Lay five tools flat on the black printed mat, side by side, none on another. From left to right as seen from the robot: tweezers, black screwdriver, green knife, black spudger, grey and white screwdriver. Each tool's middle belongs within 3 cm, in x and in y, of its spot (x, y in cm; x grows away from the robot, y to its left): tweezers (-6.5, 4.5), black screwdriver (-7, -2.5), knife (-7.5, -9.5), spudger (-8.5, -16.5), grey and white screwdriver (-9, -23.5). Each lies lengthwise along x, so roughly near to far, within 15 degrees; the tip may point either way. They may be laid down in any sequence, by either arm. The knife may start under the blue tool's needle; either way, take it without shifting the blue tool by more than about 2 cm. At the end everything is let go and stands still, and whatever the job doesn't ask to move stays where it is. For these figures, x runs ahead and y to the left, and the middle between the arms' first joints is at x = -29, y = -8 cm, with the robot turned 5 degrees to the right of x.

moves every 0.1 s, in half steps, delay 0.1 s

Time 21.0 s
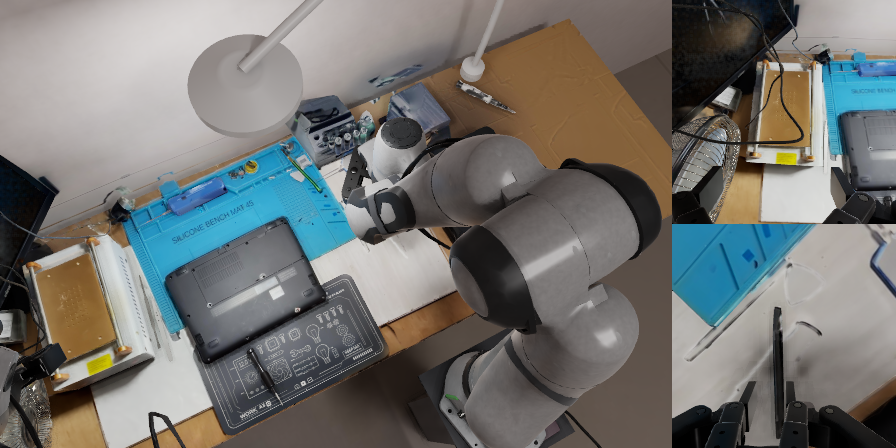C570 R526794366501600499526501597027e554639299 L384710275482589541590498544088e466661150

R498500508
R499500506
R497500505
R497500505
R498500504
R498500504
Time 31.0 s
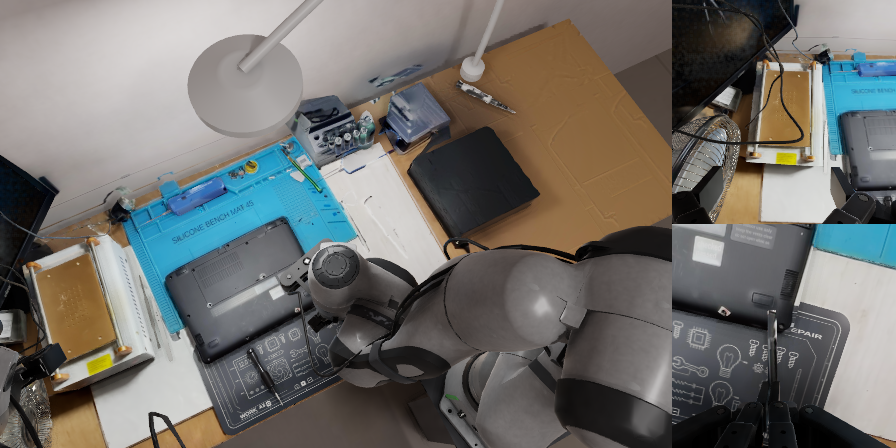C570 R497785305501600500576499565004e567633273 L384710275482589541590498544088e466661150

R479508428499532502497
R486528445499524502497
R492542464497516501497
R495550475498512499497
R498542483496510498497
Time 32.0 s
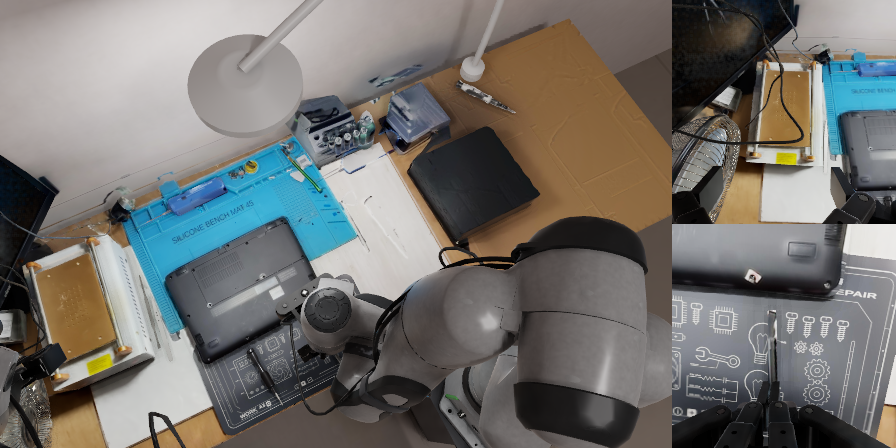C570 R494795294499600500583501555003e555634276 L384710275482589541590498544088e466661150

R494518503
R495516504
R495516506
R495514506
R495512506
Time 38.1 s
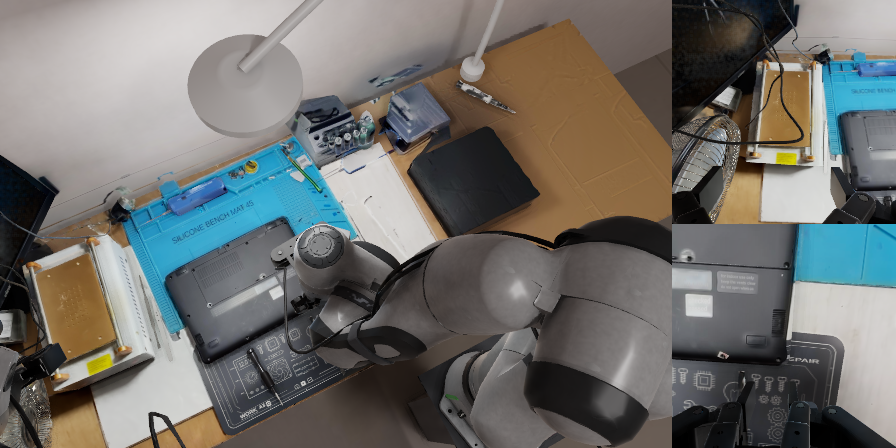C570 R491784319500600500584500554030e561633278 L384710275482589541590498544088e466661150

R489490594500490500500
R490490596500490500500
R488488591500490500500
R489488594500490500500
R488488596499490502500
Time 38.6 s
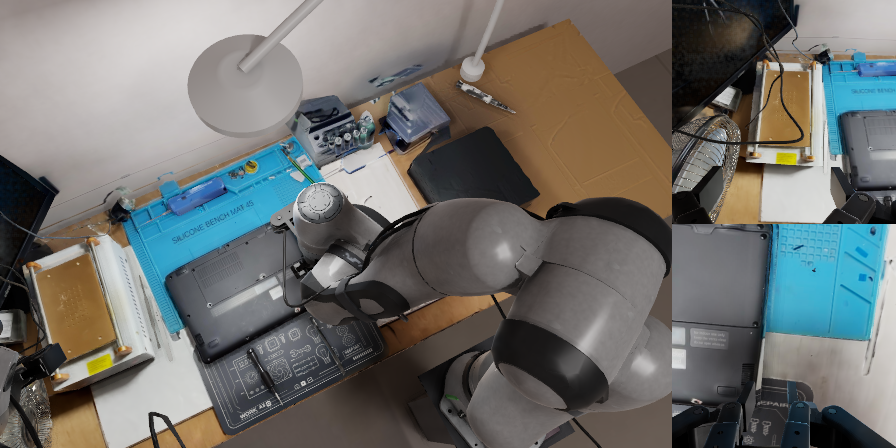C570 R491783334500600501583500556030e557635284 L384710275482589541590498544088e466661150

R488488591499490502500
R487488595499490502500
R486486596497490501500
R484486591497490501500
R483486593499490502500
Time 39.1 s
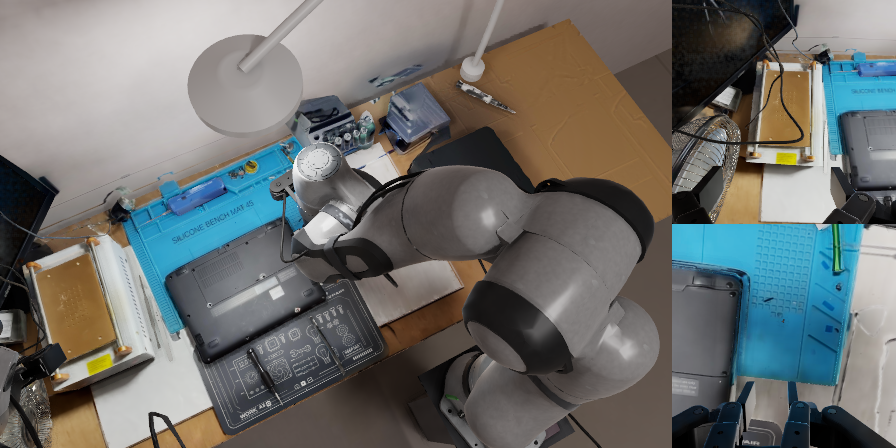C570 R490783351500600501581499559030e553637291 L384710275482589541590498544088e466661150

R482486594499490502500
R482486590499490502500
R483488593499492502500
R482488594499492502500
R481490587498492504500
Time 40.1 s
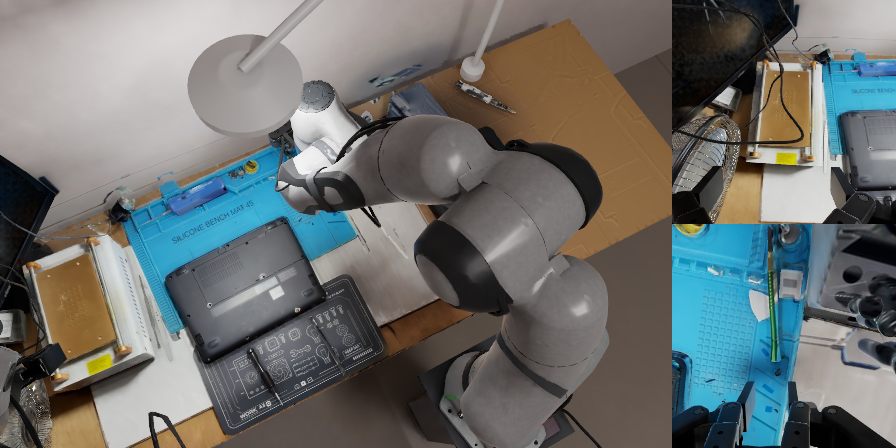C570 R489786381502600501577498563030e544645306 L384710275482589541590498544088e466661150

R481504515497496505500
R482502513499496506500
R481500510499496506500
R482500509499496506500
R482500509500496509500
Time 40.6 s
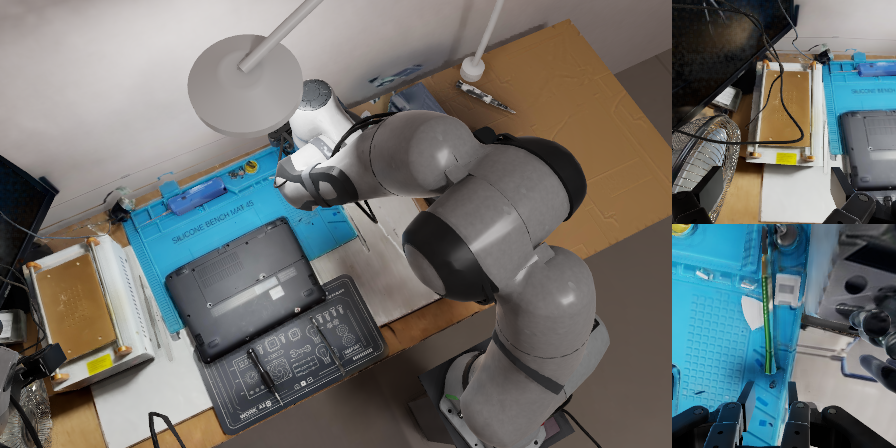C570 R489790382503600500577497564030e541647309 L384710275482589541590498544088e466661150

R482496509500498509500
R482496509500498509500
R479494509503498508500
R478490507503496508500
R478488507503496508500
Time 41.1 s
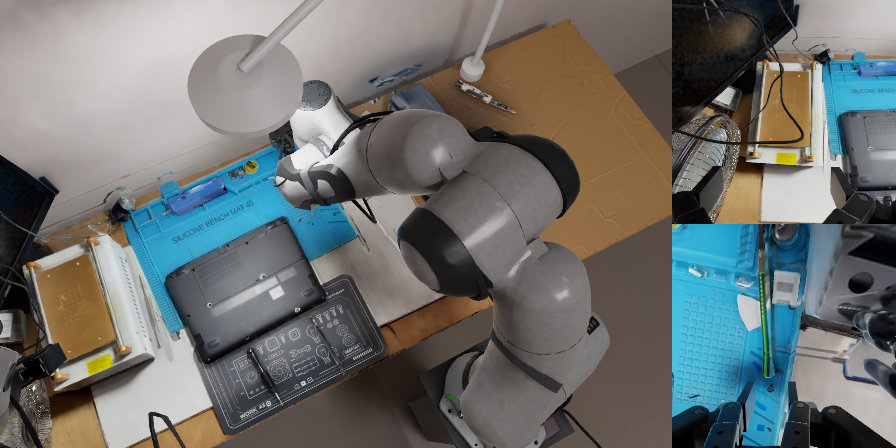C570 R490792382504600499577498564030e540649311 L384710275482589541590498544088e466661150

R478486507503496508500
R477484509504496509500
R478484507504496509500
R478484507504496509500
R478484507503496508500
R478484507503496508500
R478484507503496508500
R479484505503496508500
R479484505503496508500
R482484504503498508500
R483486502503498508500
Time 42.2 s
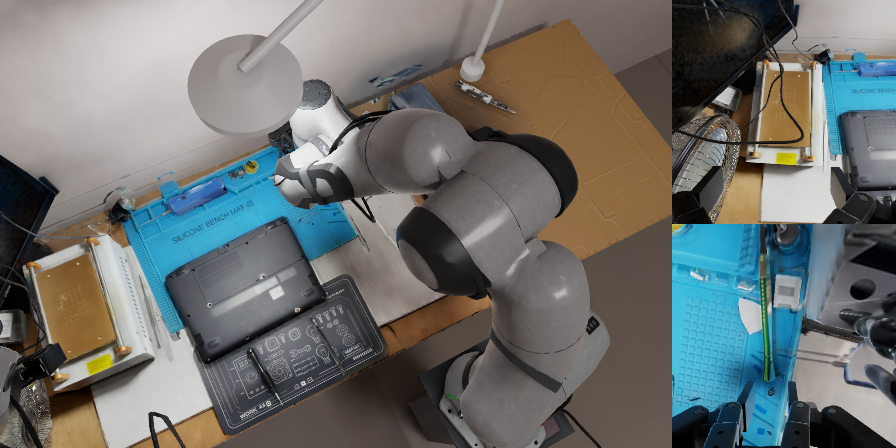C570 R489792383503600499577499564030e540649311 L384710275482589541590498544088e466661150

R485486503503498506500
R486486502503498506500
R486486502503498506500
R486488502503498506500
R487488500502498505500
R487488500502498505500
R487488500502498505500
R487488500502498505500
R487488500502498505500
R488488501
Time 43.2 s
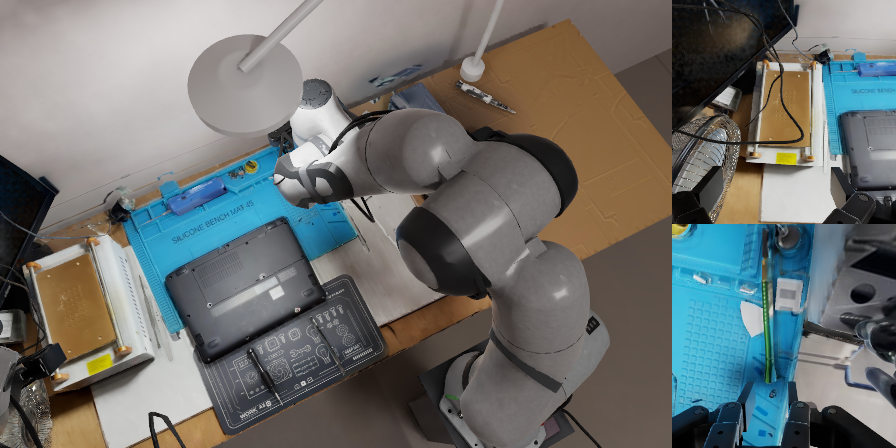C570 R488792383501600499577500564030e540649311 L384710275482589541590498544088e466661150

R493488501
R498490499
R503492499
R504492497
R504492497
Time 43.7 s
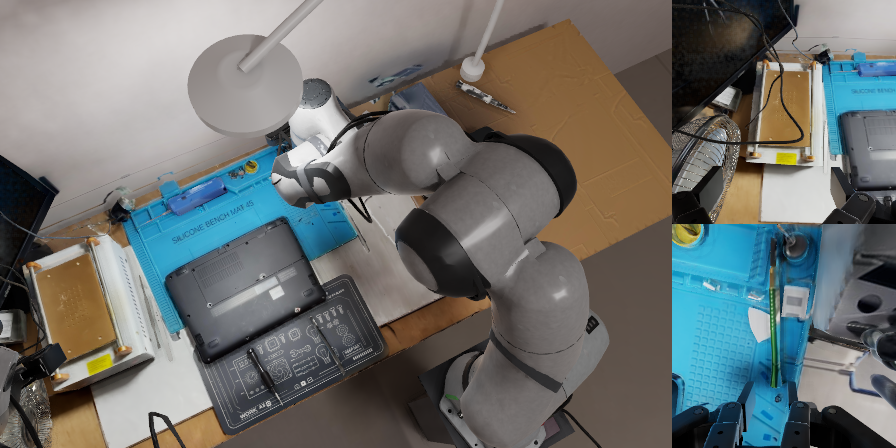C570 R486791383500600500576500565030e540649311 L384710275482589541590498544088e466661150

R504492497
R504492497
R505494498
R505494498
R505496496
R505498496
R505498496
R505498494
R505502494e496498491
R508504493e480500483
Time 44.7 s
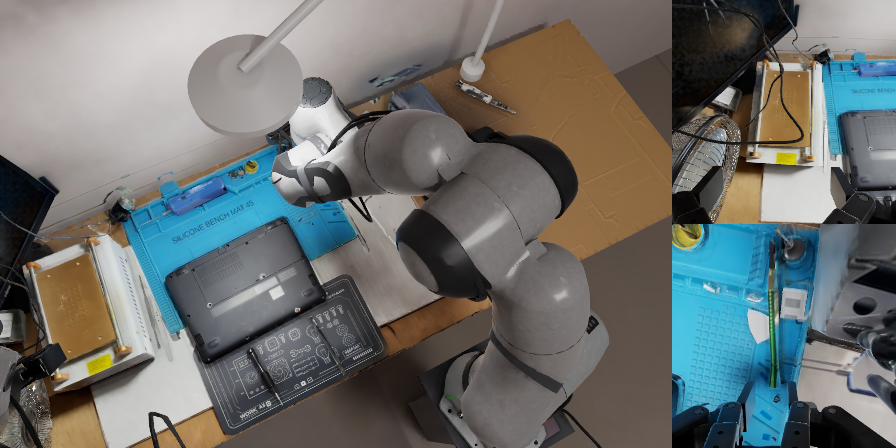C570 R486790384500600500576500565030e540649310 L384710275482589541590498544088e466661150

R509506491e466502471
R507506490e464502470
R506508489e473504479
R506510492
R509512496
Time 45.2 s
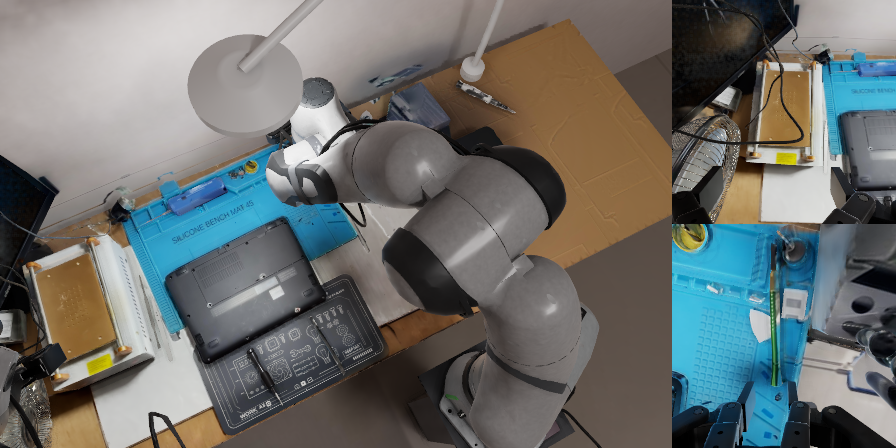C570 R486789383498600501576501565030e536648306 L384710275482589541590498544088e466661150

R513514498
R513514498
R509514496
R508514493
R508514493
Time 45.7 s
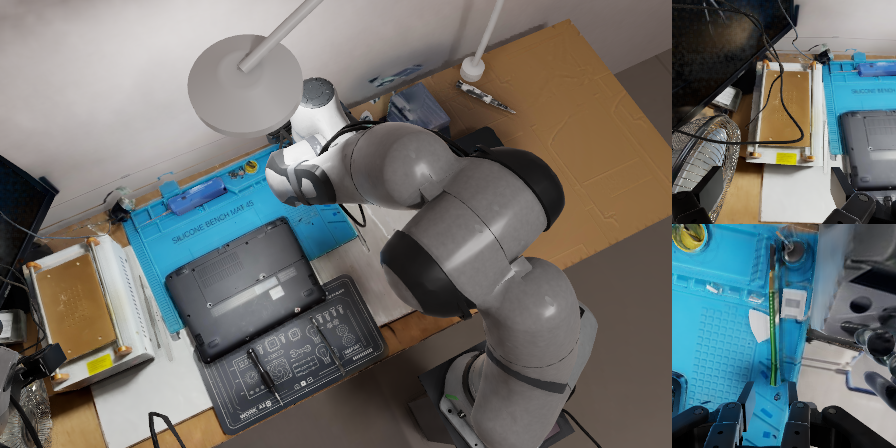C570 R486789384499600501576500565030e535648305 L384710275482589541590498544088e466661150

R508514493
R507514495
R507514495
R507512495
R506510497
R506508497
R505508496
R505508496
R505508496
R505508496
R506508497
R504506497
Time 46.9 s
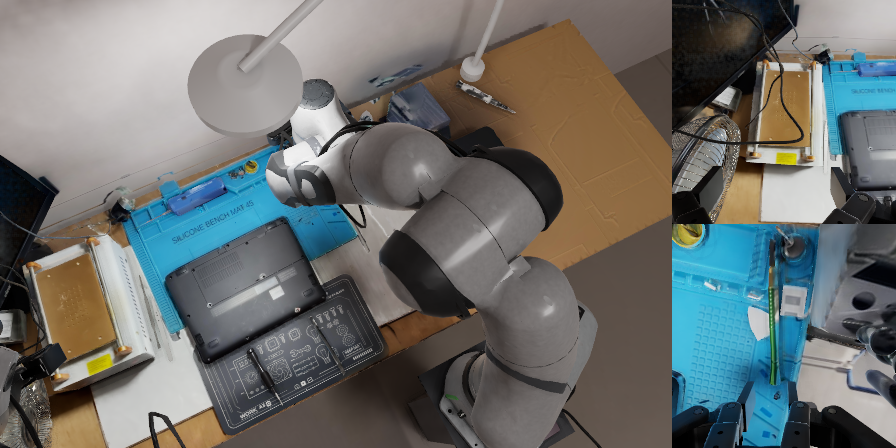C570 R487790383499600500576500565030e535649305 L384710275482589541590498544088e466661150

R503504499
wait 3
R503516499
R503526499498498499500
R503530499
R499532502
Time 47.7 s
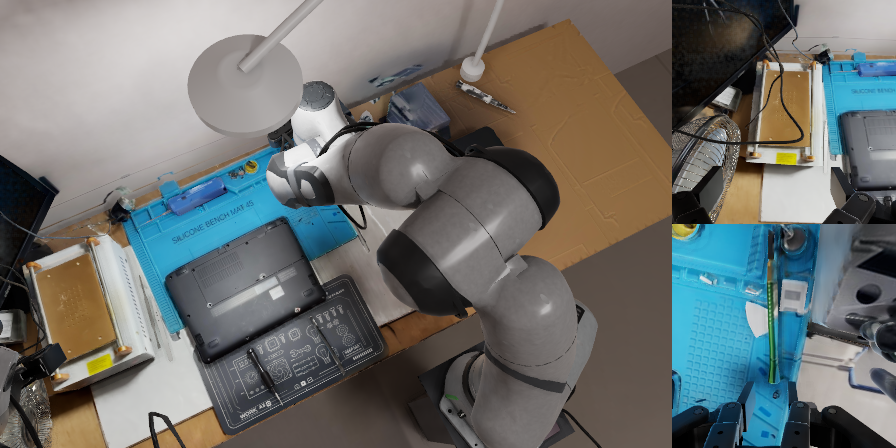C570 R488792382500600499576500565030e534649306 L384710275482589541590498544088e466661150

R495528504
R491524509
R491518509
R490518511
R490518511
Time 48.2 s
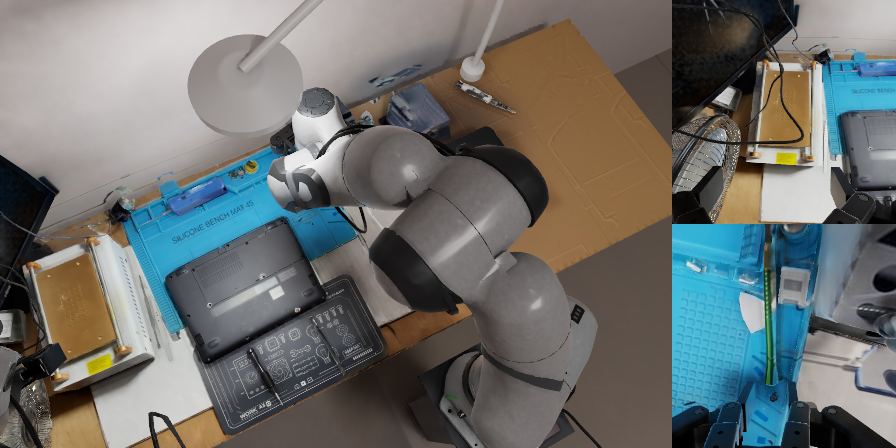C570 R489797381501600498576500565030e532651307 L384710275482589541590498544088e466661150

R489518512
R489518512
R489512512
R489508512
R488504514
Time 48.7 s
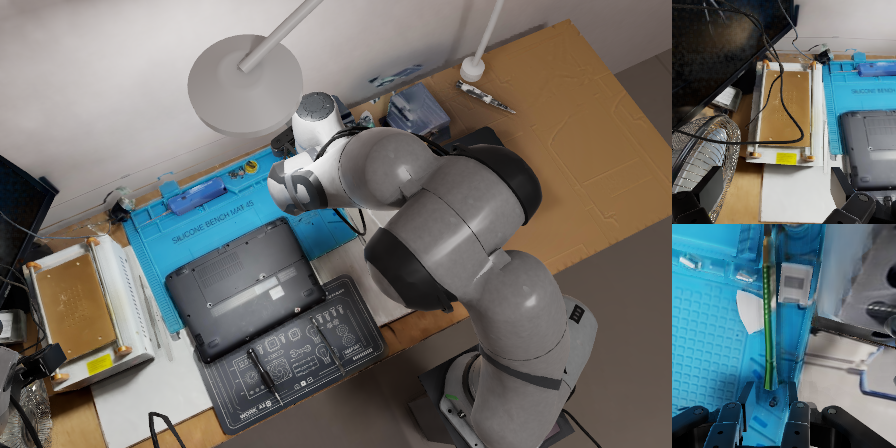C570 R489799381502600498576500565030e531652308 L384710275482589541590498544088e466661150

R488502514
R488502514
R489502512
R489502512
R492502511
R493502510
R494502508
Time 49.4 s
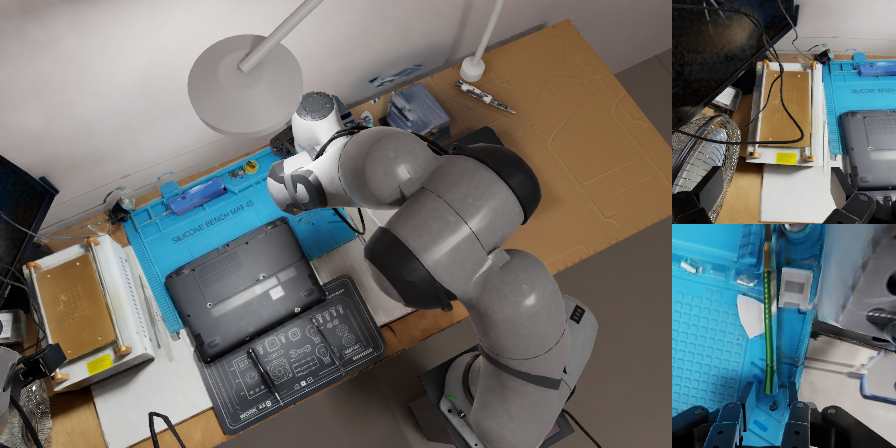C570 R488799382501600499576500565030e531653308 L384710275482589541590498544088e466661150

R495502506
R497502505
R498502504
hold
hold
R497500501502500501470
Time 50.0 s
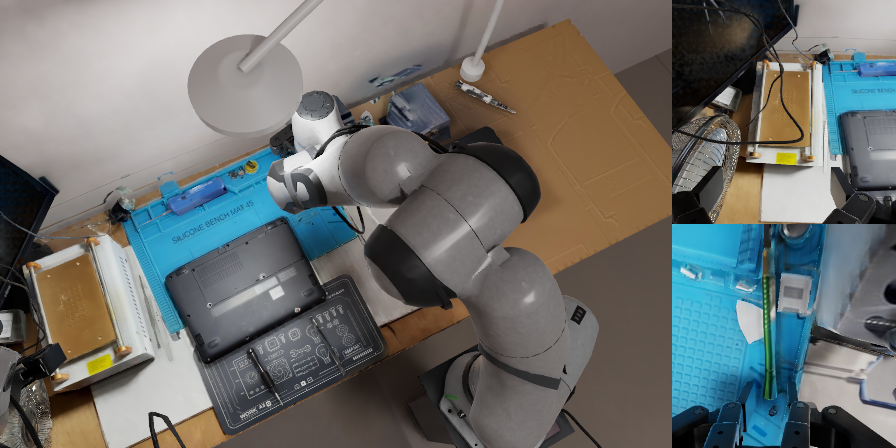C570 R488799383500600499576500565030e531653309 L384710275482589541590498544088e466661150

R497500501502500501470
R500500500500500500473
R501500498500500500482
R501500498500500500489
R501500498500500500489
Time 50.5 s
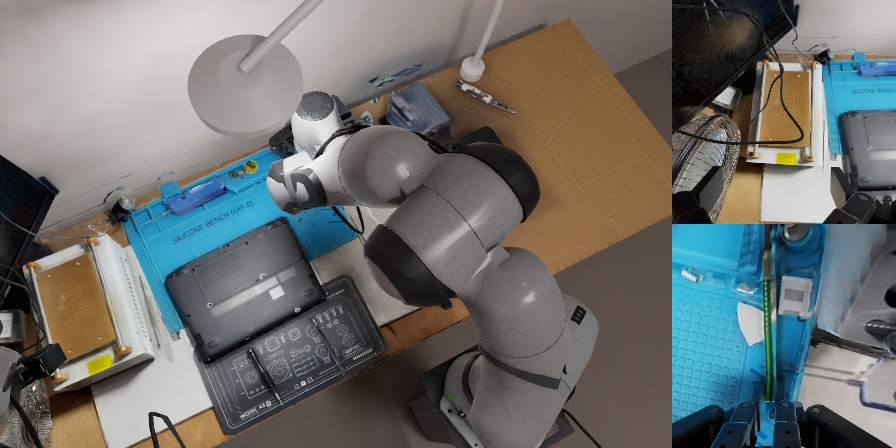C570 R487800383500600500576500565012e531653309 L384710275482589541590498544088e466661150

R501500498500500500489
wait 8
R501482498
R501464498
R501430494
R502398488
R506394458
R511404427497502496490
R516426409497504494490
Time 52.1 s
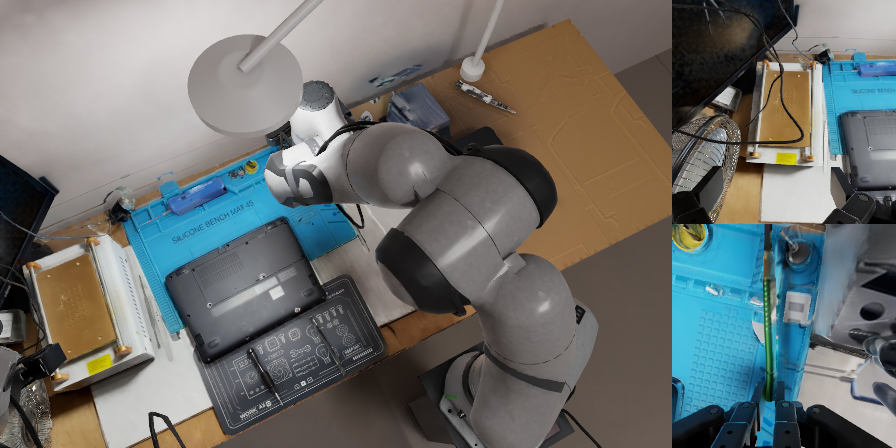C570 R485788383497600501575501566012e535648305 L384710275482589541590498544088e466661150

R519452390497506494490
R522470385497506494490
R523480388498506495490
R522482389500506496490
R519482390502506496490
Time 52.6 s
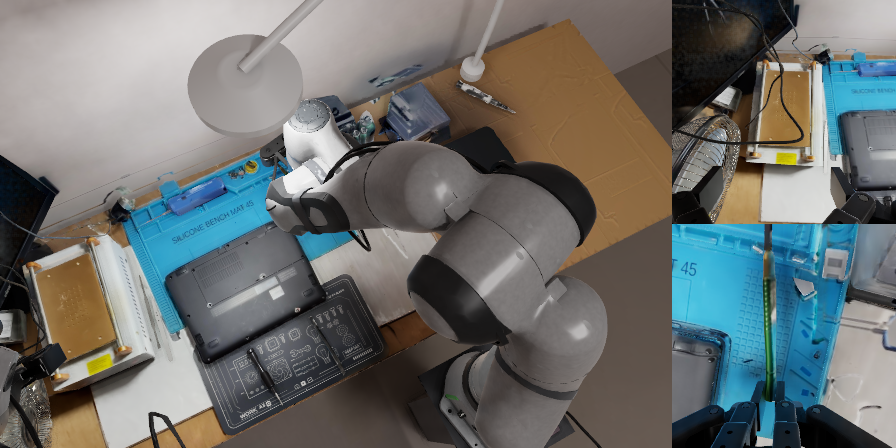C570 R485785367499600499576502565012e542642297 L384710275482589541590498544088e466661150

R516482396504506497490
R514482395503506499490
R513482394503506499490
R514482396503506499490
R512482396503506499490
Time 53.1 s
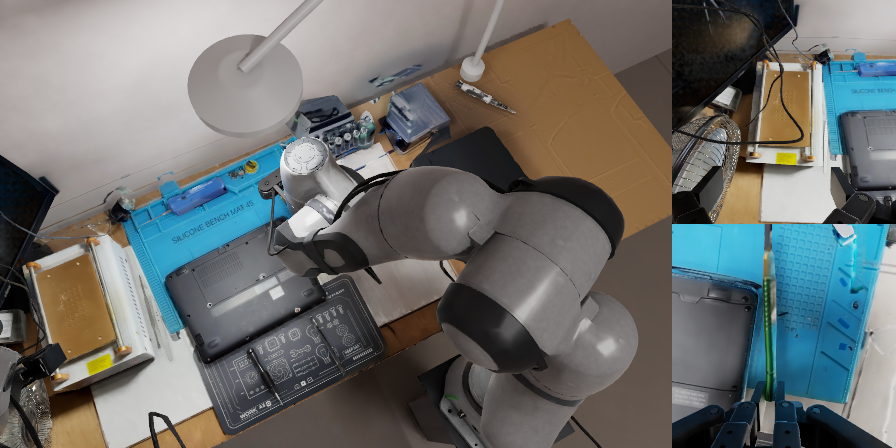C570 R485784347500600499578500562012e548638290 L384710275482589541590498544088e466661150

R511482393502506501490
R511484397502506501490
R511484397502506501490
R512484396504506500490
R512484400504506500490
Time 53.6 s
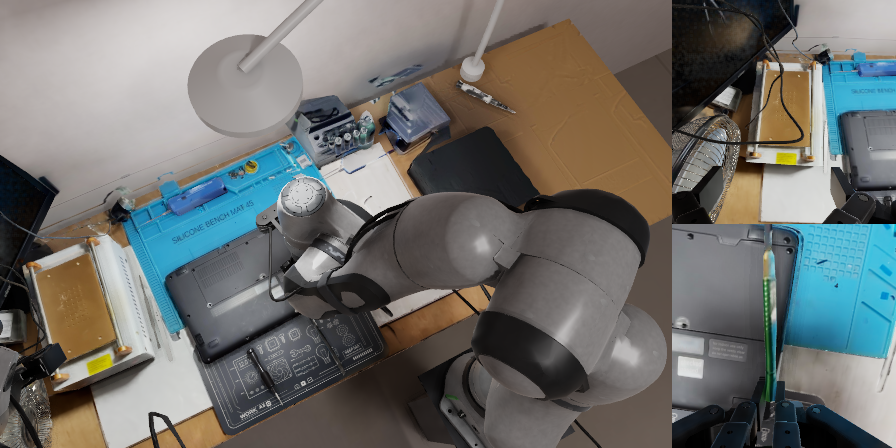C570 R485784329501600498580500560012e554635284 L384710275482589541590498544088e466661150

R511486397504506502490
R511486397
R513486403
R513486401502506501490
R512486400503506499490
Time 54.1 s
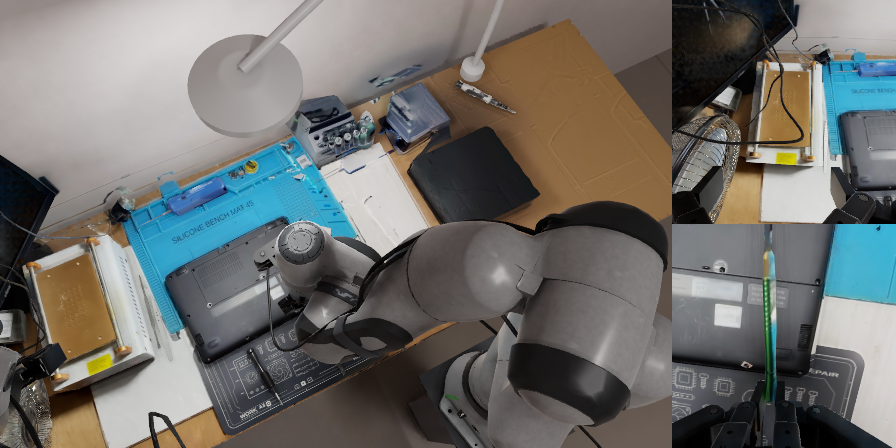C570 R485784312500600499581501559012e559634280 L384710275482589541590498544088e466661150

R512486404503506499490
R511488402504506502490
R512488400504506502490
R512488404502506501490
R511490402502506501490
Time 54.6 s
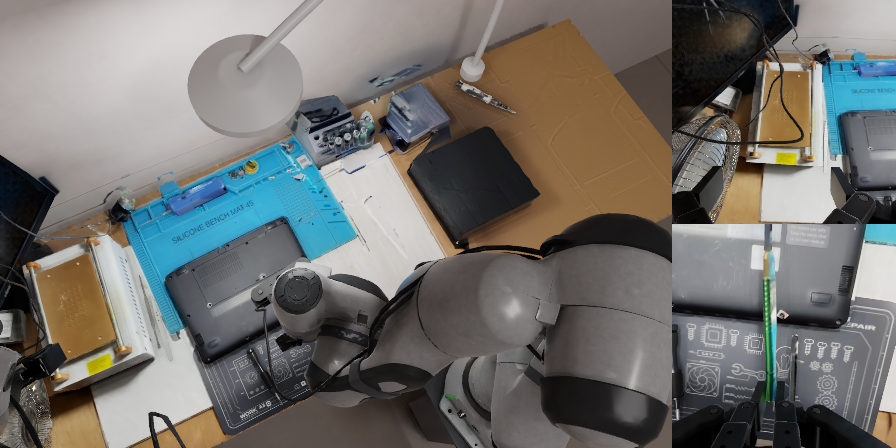C570 R485784294501600499582500557012e563633276 L384710275482589541590498544088e466661150

R509490401502508501490
R510492404501508503490
R510512408499508502490
R511528418499508502490
R510532438500508500490
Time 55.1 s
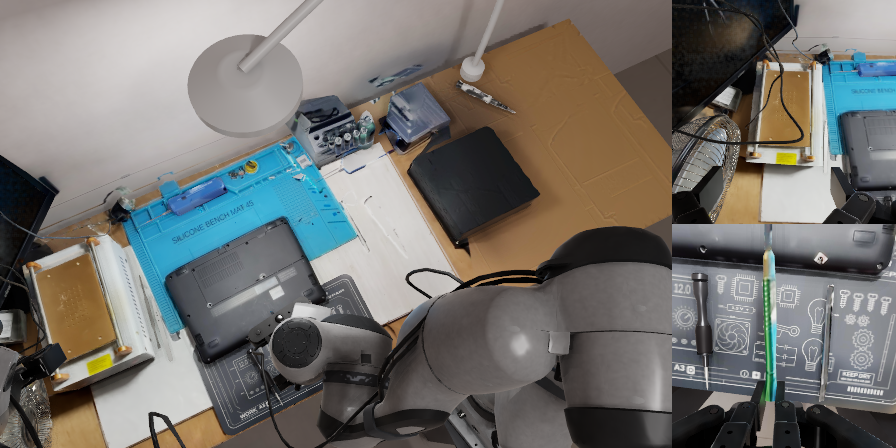C570 R484785277500600500583500556012e563633273 L384710275482589541590498544088e466661150

R511544458500506500490
R507550474499506497490
R507552486
R506544489
R503536490
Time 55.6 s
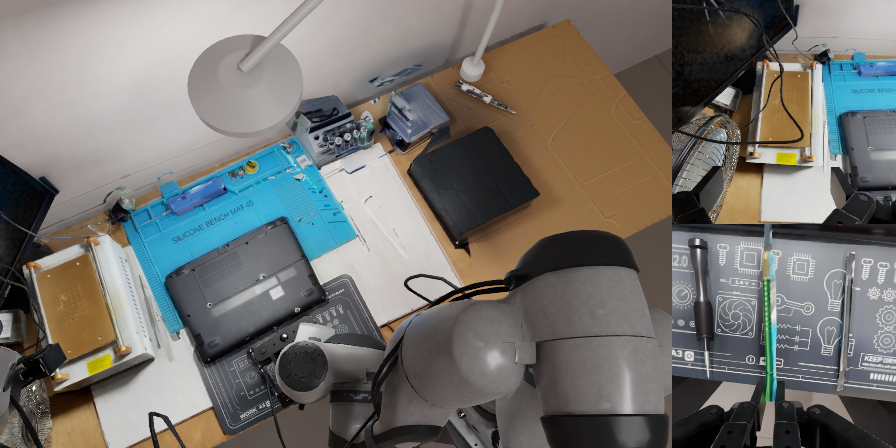C570 R486792273500600500584500555012e556634272 L384710275482589541590498544088e466661150

R500530491
R499524493
R497520494
R497520494
R496520495
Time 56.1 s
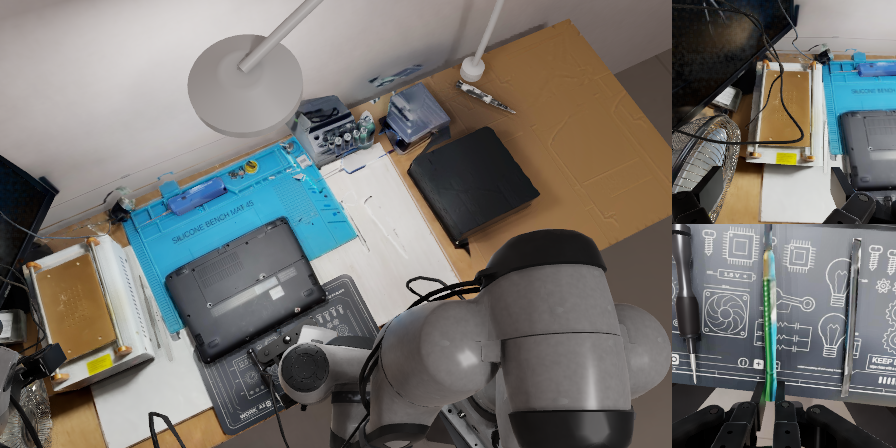C570 R486796272500600499584501554012e550635273 L384710275482589541590498544088e466661150

R496518495
R497516496
R497512496
R497508496
R496504498
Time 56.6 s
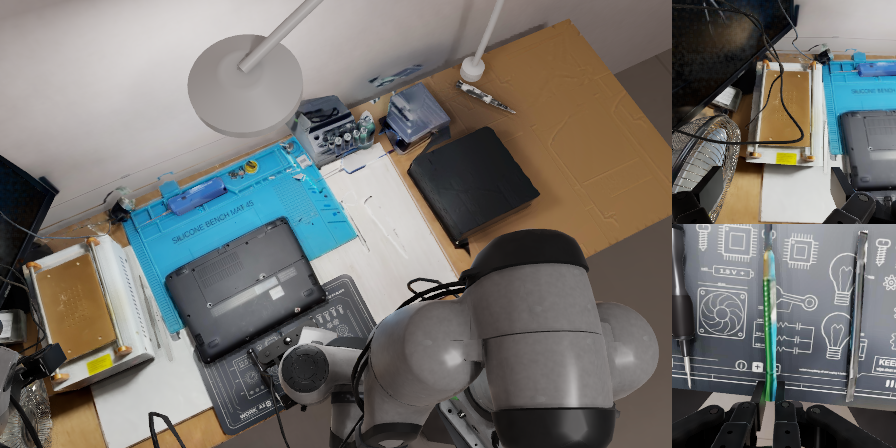C570 R486799272500600499584501554012e547636273 L384710275482589541590498544088e466661150

R496502498
R496502498
R496502498
hold
hold
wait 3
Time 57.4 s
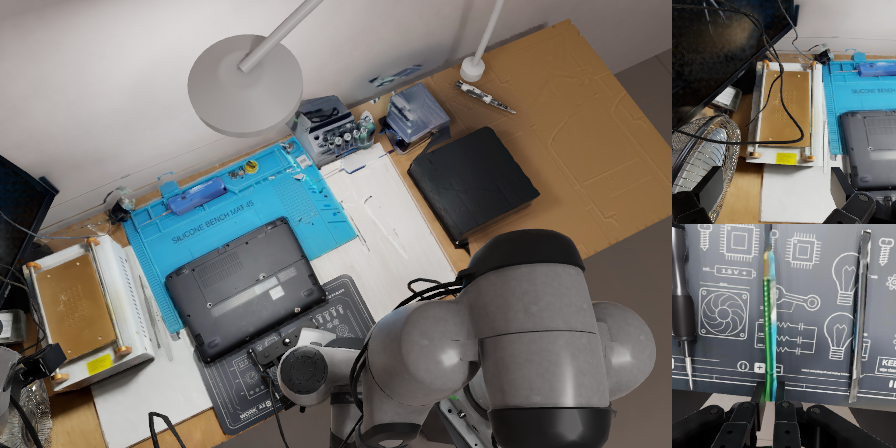C570 R486799272500600499584500554012e546637273 L384710275482589541590498544088e466661150

hold
hold
hold
hold
hold
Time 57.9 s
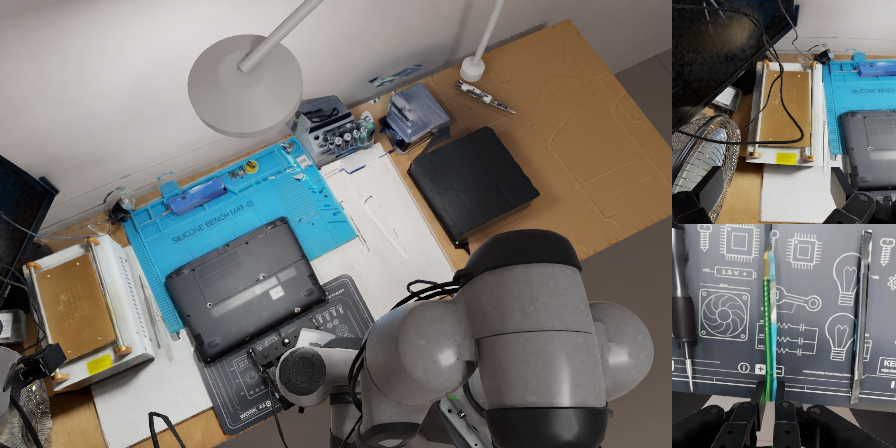C570 R485799272500600500585500553012e545637273 L384710275482589541590498544088e466661150

R503498499500500500532
R503496499500500500532
R503496499500500500531
R502496501500500500522
R502478501500500500513
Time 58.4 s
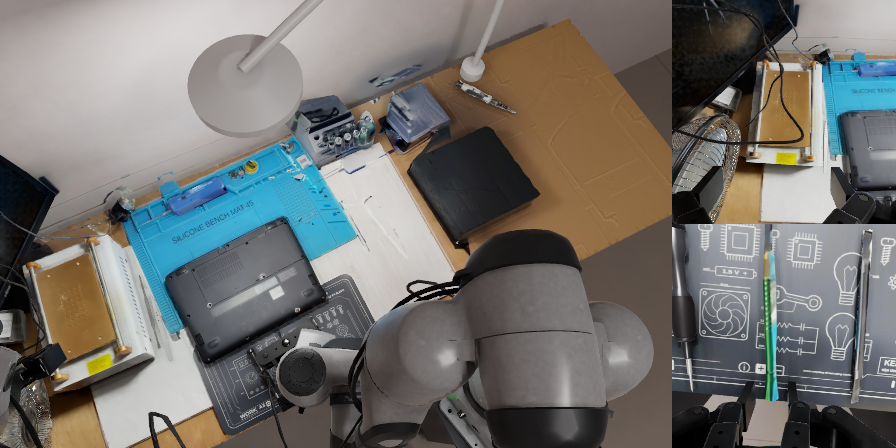C570 R485799272500600500585500553039e546636273 L384710275482589541590498544088e466661150

R502462501500500500505
R508432511
R512404520
R522404543498512504500
R535414563496524507500
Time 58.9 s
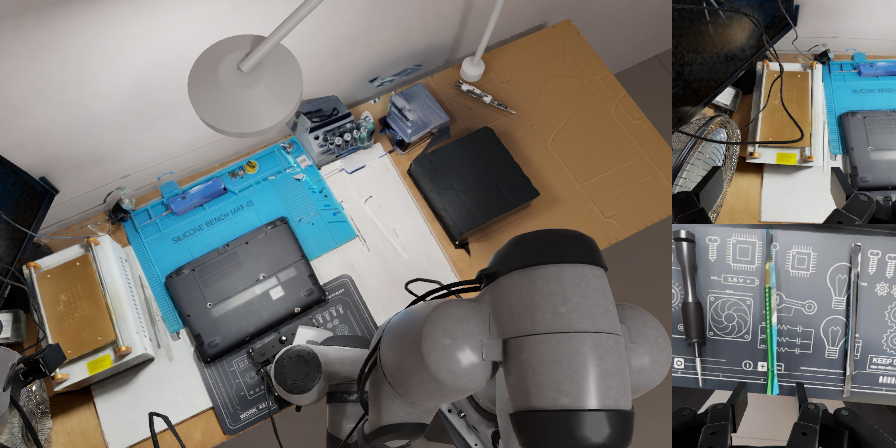C570 R485793273501600501585499553044e552635273 L384710275482589541590498544088e466661150

R542436567495528506500
R555458576495530506500
R558472580493530505500
R554478578493528505500
R555480581493530505500
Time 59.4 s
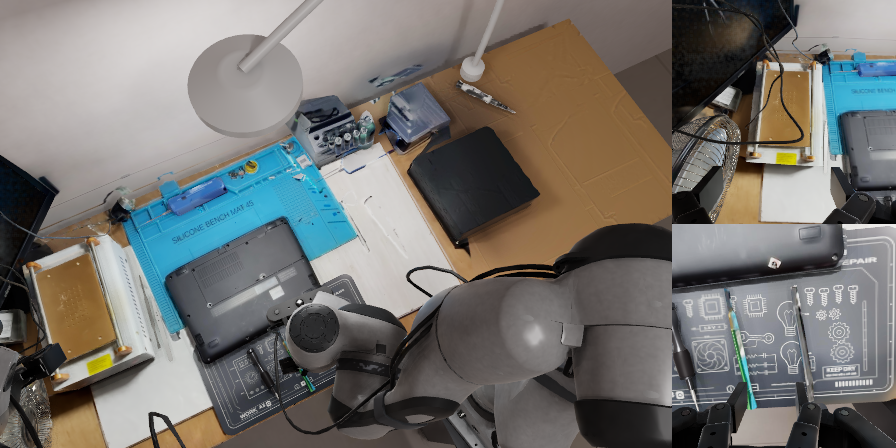C570 R489784287498600499593502536044e568633274 L384710275482589541590498544088e466661150

R552480581493530505500
R550480576493528505500
R550480578492528507500
R551480579494530508500
R550480573494528508500
